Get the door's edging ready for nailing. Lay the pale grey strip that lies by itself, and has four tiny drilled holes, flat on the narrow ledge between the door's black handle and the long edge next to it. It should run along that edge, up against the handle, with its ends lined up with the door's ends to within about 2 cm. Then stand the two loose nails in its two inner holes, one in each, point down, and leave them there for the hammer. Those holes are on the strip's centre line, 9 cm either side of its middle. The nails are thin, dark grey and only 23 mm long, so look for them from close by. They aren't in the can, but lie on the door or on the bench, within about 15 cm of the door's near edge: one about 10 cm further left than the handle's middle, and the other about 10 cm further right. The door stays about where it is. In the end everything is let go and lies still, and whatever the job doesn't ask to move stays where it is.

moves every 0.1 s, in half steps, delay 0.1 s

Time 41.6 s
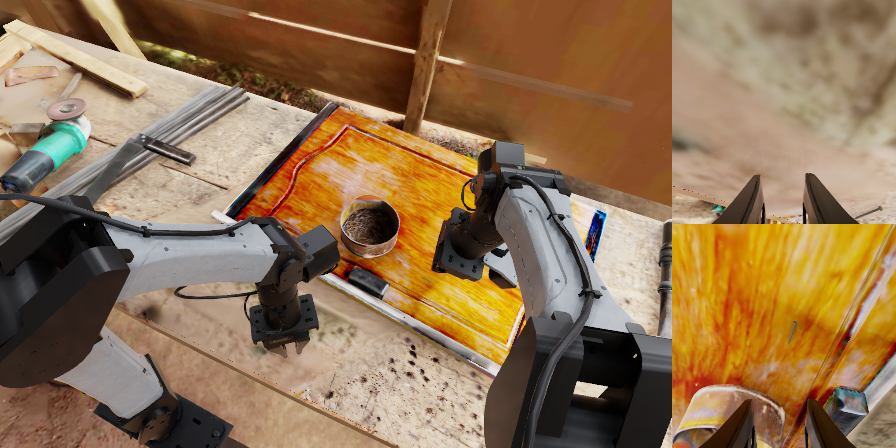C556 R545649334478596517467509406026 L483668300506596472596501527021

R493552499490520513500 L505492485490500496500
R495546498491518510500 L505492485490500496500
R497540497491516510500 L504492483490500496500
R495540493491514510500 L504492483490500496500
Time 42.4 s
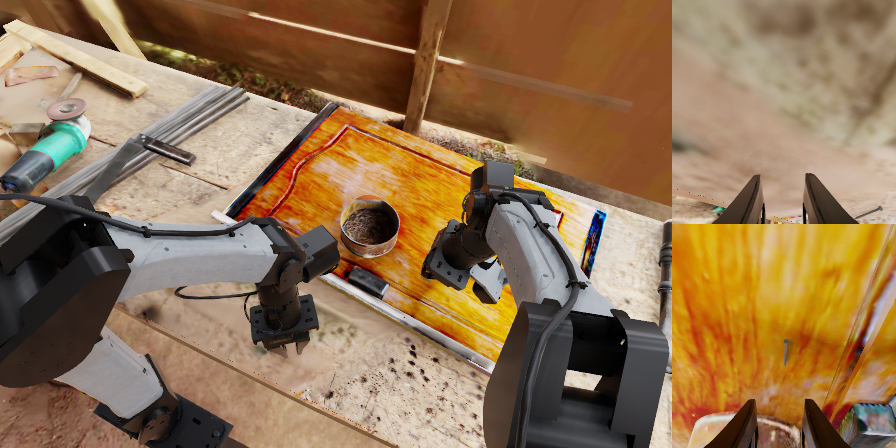C556 R543658335472594519454504411024 L483669300507596472596501526021

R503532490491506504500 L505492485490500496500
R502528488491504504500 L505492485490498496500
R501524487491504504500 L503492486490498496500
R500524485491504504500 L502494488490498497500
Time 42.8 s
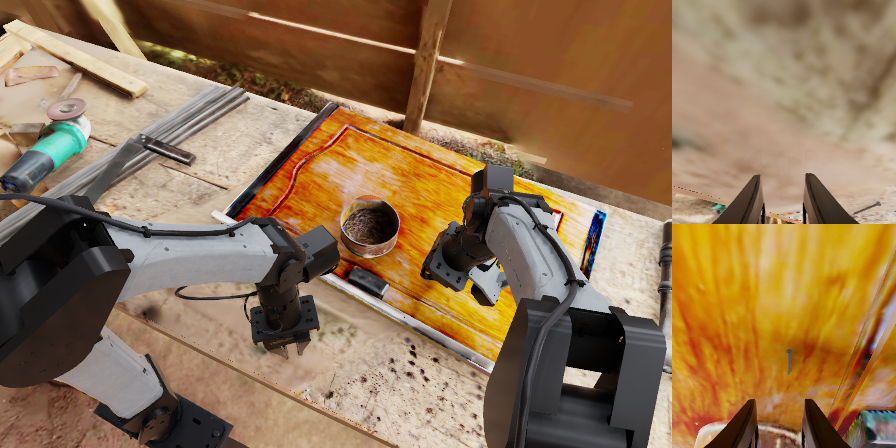C556 R543659336471594520452504413024 L483668300508595470596500526021

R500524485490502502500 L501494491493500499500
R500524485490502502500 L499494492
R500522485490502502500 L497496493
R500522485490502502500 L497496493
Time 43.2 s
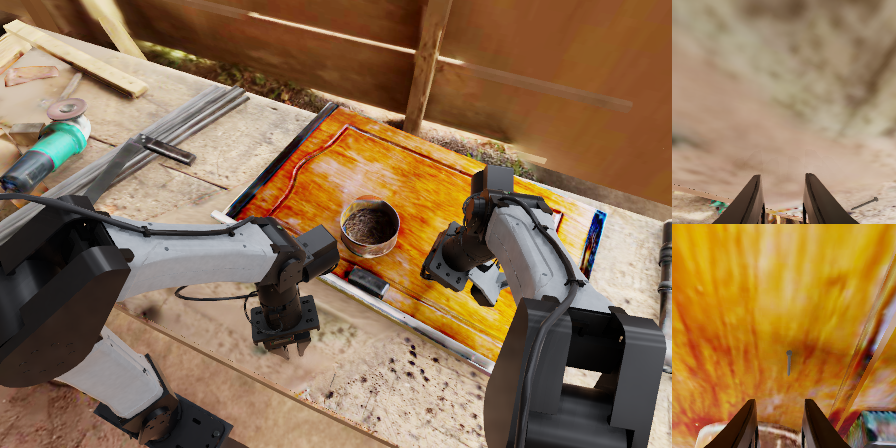C556 R543659336471594520451503413024 L484668300509595469597499526021

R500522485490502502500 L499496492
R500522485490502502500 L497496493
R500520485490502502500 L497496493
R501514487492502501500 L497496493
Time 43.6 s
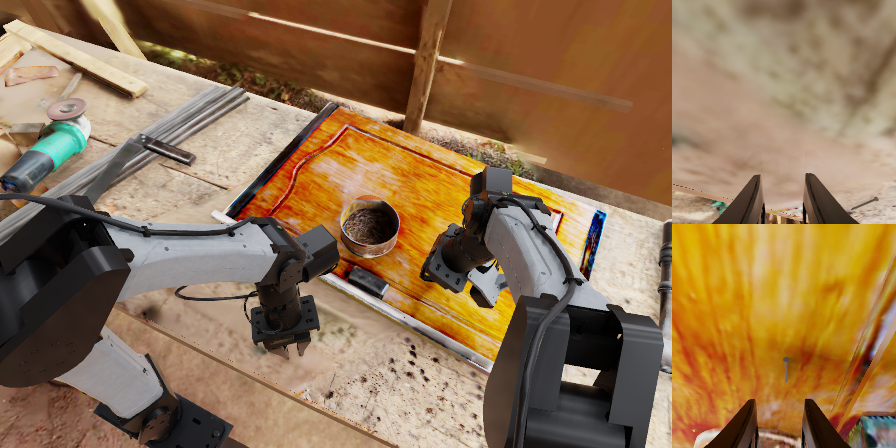C556 R543661335471594518451502413024 L484668300509595469597499526021

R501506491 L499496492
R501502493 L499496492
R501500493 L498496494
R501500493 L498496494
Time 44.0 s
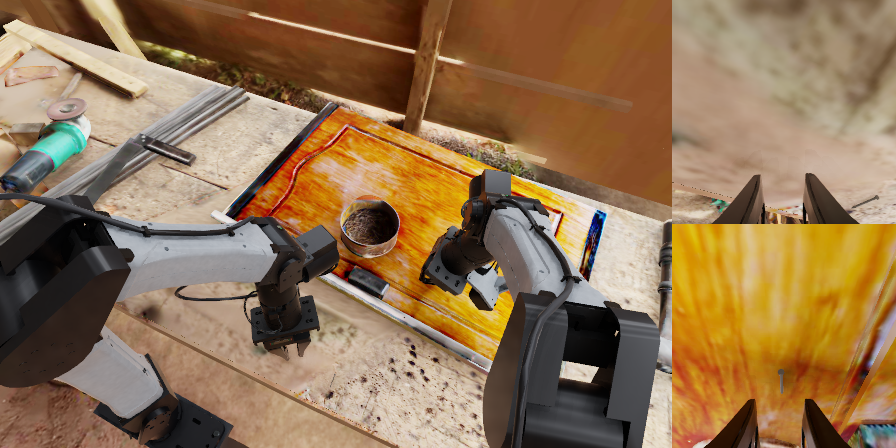C556 R543662335471594517451501413024 L484668299509595469597499526021

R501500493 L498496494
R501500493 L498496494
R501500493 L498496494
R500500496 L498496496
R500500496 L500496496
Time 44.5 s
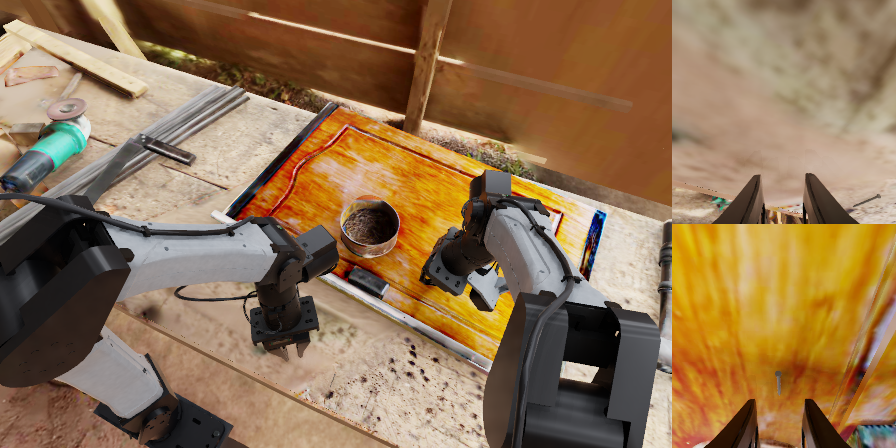C556 R543662334470594517450500413024 L483668299509594468597500526021

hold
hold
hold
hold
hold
